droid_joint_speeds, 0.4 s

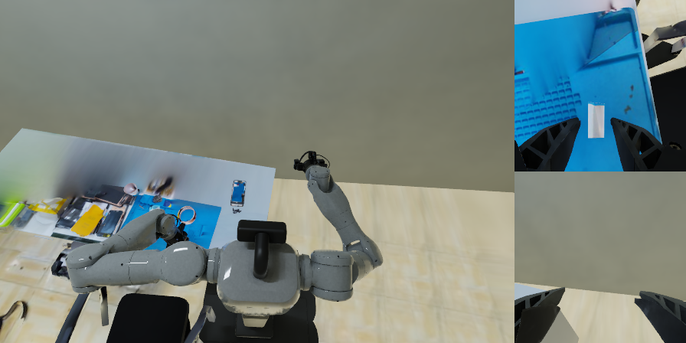R joints -64 -51 62 -106 71 46 -41, 578 -199 227, 82 8 -57, 9 -100 0, 79. L joints -14 7 56 -112 11 -2 -51, 194 361 16, -5 -17 -98, -95 31 0, 33. Camera -191 7 1265, 55 2 -83, 6 -100 2

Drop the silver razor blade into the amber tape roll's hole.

[0.00, 0.00, 0.00, 0.00, 0.00, 0.00, 0.00, 0.00, 0.00, 0.00, 0.00, -0.02, 0.00, 0.05, 0.00, 1.00]
